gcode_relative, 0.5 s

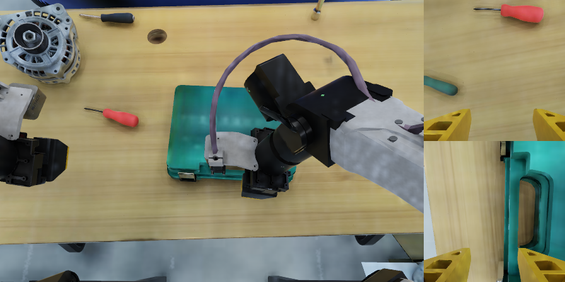R 212 -52 88, -3 34 -94, 100 -5 -5, 37. L 230 278 161, 42 -5 -91, -14 -99 -1, 50. Camera 67 2 578, 40 1 -92, 0 -100 -1

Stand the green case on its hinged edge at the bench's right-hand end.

T1 G91 G1 X-0.4 Y-0.1 Z0.3 A0.0 B-0.1 C-0.2 S38.1
T2 G91 G1 X4.8 Y19.1 Z4.5 A-0.1 B-1.2 C-0.8 S49.3
